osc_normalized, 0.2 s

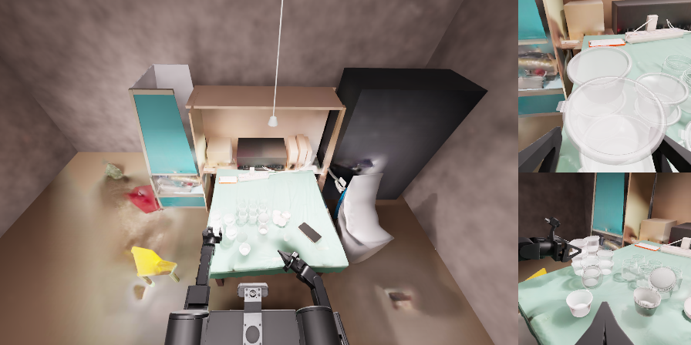R 382 -139 201, 67 74 1, 74 -67 -1, 0. L 572 253 110, 97 -4 -22, -5 -100 -5, 71. Camera -76 -3 1305, 69 -2 -72, -1 -100 2

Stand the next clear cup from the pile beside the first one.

[0.000, 0.000, 0.000, 0.000, 0.000, 0.000, 1.00, -0.002, -0.003, -0.002, 0.000, 0.000, 0.000, -0.41]
